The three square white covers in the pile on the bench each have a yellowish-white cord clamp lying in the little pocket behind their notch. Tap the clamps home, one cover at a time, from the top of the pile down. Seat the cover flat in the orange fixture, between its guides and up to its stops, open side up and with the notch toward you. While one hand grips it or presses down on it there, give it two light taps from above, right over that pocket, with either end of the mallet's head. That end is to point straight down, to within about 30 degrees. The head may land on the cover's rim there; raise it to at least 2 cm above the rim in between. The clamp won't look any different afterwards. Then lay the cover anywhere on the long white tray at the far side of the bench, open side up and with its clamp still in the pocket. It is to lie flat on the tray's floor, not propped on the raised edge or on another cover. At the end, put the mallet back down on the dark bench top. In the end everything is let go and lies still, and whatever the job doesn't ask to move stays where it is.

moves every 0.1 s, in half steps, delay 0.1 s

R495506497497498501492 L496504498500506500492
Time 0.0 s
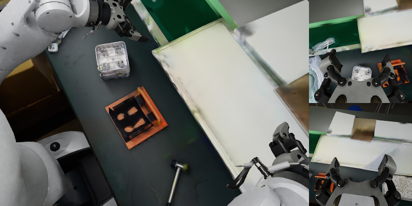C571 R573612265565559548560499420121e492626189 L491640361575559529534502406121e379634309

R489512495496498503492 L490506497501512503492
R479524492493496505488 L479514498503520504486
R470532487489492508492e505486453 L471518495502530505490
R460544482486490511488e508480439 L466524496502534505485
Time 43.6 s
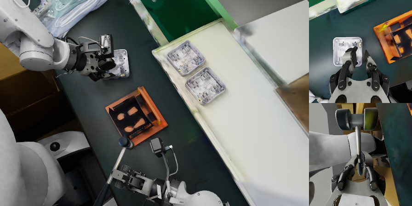C571 R469661255408521533520598492009e511598176 L464681339566574509514500401018e377581371

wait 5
L500512500
L498524499
L496536498
L496540498
L498530499
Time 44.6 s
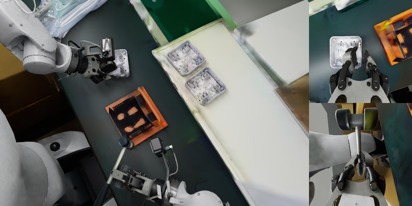C571 R469661255408521533520598492009e511598176 L464686339567574510514501401018e379584371

L498518499
L498508499498500499494
L498504499498500499494
L499502502500498500484
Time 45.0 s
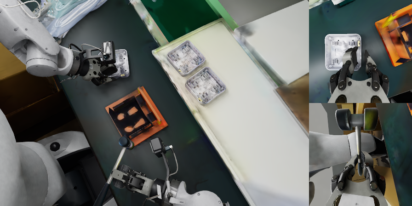C571 R469661255408521533520598492009e511598176 L464689338567574509513500401013e380586371

L499502502500498500487
L499494497500502500500
L498486495
L494466477500508500500
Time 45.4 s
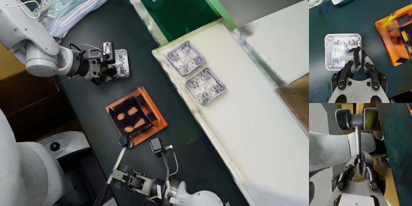C571 R469661255408521533520598492009e511598176 L464688338567574509513500401002e380585371

L489454459500516500500
L485448436500524500499
L480448423500530500499
L479460420500534500499e479484498
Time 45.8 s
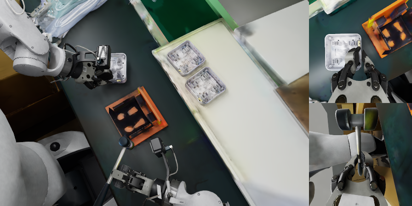C571 R469661255408521533520598492009e511598176 L461678325567574497496500400002e377581372

L481472430500536500499e483492498
L487488462500520500499
L491496469500520500499
L487502453500530500499
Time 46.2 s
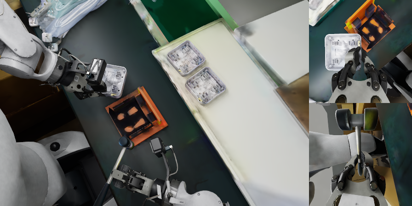C571 R469661255408521533520598492009e511598176 L458675314565574483475500403002e375579372

L485502445500536500499
L486504444500536500499
L487504446500536500499
L486502444500536500499
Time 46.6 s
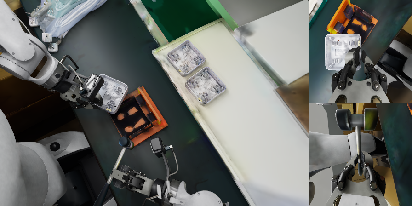C571 R469661255408521533520598492009e511598176 L455675302558574466450500413002e378580372

L487502445503536499499
L486504444500538500499
L494502468500522500499
L496502476501516498499
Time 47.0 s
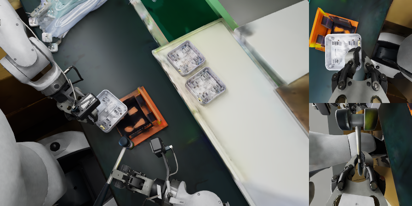C571 R469661255408521533520598492009e511598176 L452676292549574454432500427002e383581372

L492502467500522500499e513514497
L491502464500522500499e515514496
L498500481501512498499
L497500483500510500499
